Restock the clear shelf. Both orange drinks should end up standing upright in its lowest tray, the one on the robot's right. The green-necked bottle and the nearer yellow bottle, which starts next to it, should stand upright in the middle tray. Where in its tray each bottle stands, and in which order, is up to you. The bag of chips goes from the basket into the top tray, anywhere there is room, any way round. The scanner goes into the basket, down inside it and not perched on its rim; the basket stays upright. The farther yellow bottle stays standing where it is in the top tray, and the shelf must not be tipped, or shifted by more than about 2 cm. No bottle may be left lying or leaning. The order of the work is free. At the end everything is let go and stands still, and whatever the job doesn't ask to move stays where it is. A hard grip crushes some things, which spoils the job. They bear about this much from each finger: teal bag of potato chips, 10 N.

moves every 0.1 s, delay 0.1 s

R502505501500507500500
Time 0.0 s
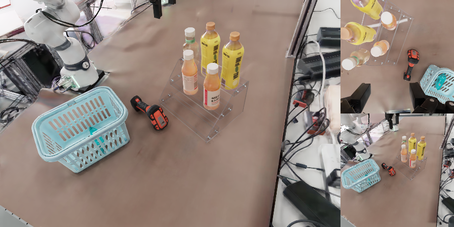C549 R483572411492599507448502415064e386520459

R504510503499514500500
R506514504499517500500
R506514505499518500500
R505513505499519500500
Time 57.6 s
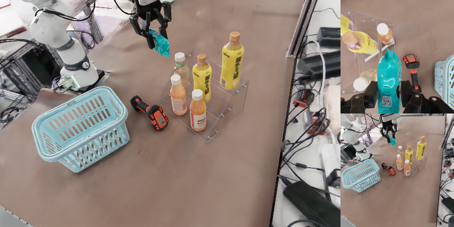C549 R477598414508599489420500440035e361513468

R532498515500499500500
R532499516
R531499517501499501500
R531499516501498501500
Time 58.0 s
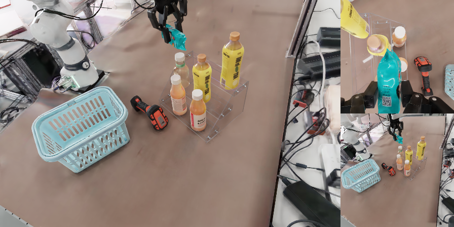C549 R490598420509599489421500439035e371515468

R531498515
R531501516500499500500
R531503516
R530509515500499500500
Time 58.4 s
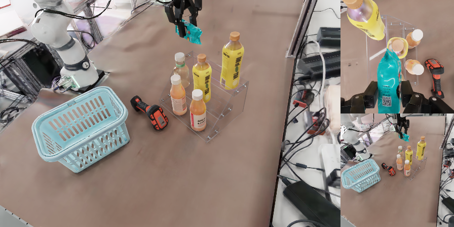C549 R505599428509599489422500437035e383518468

R528514513
R521523510500499501500
R516528508
R508533504
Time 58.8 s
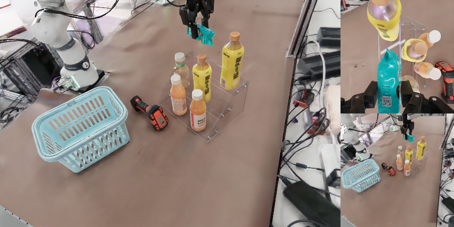C549 R512608432508599489423499436035e390520468

R504534502
R500535500
R501533500
R501520500
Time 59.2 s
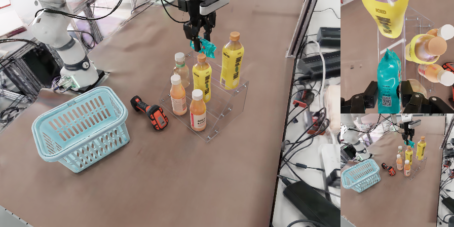C549 R513623432508599489423499436035e394522468

R501516500
R500516500
R500522500
R501515500
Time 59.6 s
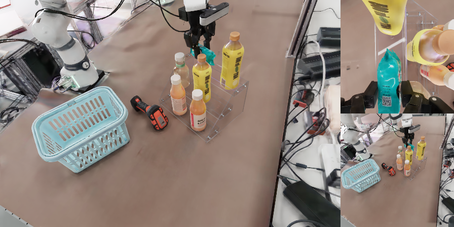C549 R513631432508599489423499436035e397524468

R501508500
R500507501
R500511500
R501510500
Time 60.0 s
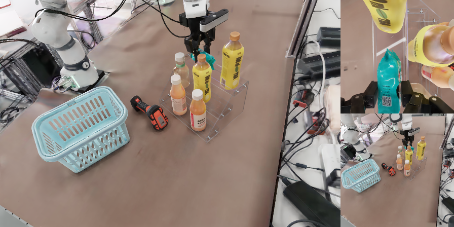C549 R513634432508599489423499436035e398524468

R501507500e501501495
R500506500e500501495
R500507499
R501506500
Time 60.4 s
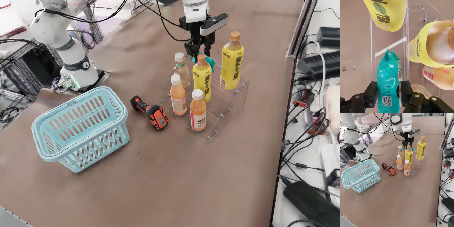C549 R513637432508599490423500436035e399525467

R501503501500500499515
R500501500500500499515
R499500500500500500513
R500500500500500500506
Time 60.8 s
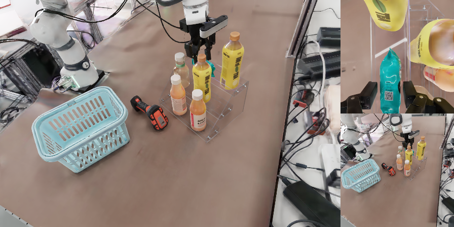C549 R513638432509599490423500436050e399525467

hold
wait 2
R500484500
R499469500
R487459496501499501507
